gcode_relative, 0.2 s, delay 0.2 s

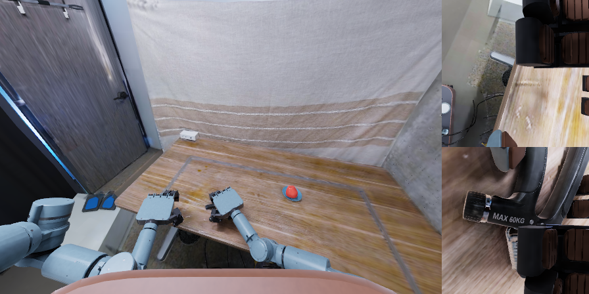R 466 16 15, 0 0 -100, -100 -6 0, 62, tips -67 -66 112, -91 -147 119, -63 -149 116, -14 -82 61, 5 -92 52. L 402 203 94, -1 -1 -100, 91 41 -1, 90, tips -76 64 114, -95 166 113, -71 179 111, -12 83 61, 8 92 53. Base. Camera 55 1 686, 81 0 -58, 0 -100 0

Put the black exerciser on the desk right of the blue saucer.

T1 G91 G1 X1.4 Y0.2 Z9.0 A-0.1 B-0.2 C0.0 S34.6
T2 G91 G1 X0.0 Y0.0 Z0.0 A0.0 B0.0 C0.0 S92.3
